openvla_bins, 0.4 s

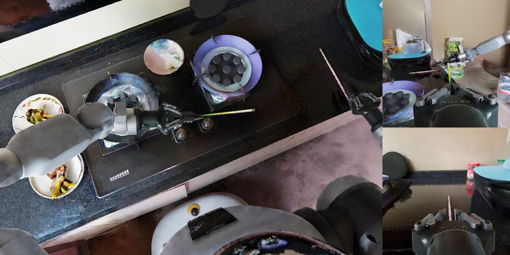R 539 -151 1005, -34 -80 49, 94 -33 10, 18. L 26 -32 851, 98 -6 19, 11 95 -29, 4. Camera 952, 0 -28 -96

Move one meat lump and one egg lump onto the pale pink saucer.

126 127 150 128 128 128 46 128 128 128 128 128 128 0
